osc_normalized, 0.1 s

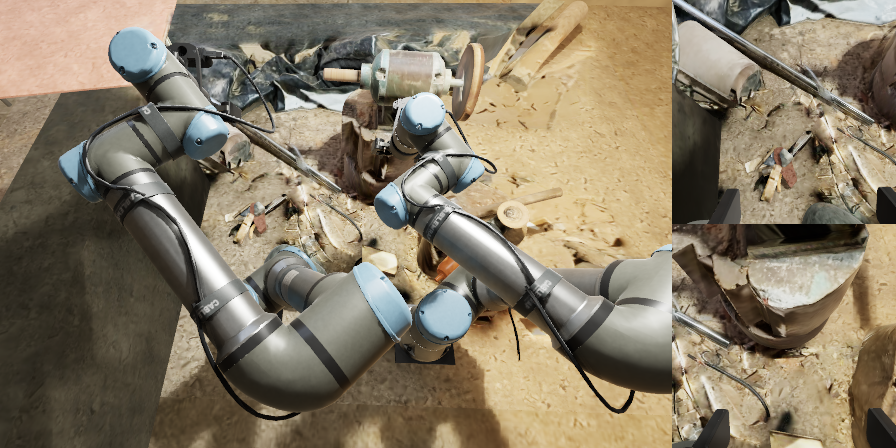R 409 -149 451, 41 -3 -91, -12 -99 -2, 88. L 379 296 597, 46 -3 -89, -3 -100 1, 88. Camera -197 4 1206, 47 1 -88, 3 -100 1

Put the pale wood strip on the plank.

[0.027, 0.123, -0.137, 0.000, 0.012, -0.027, -0.86, 0.000, 0.000, 0.000, 0.000, 0.000, 0.000, -1.00]
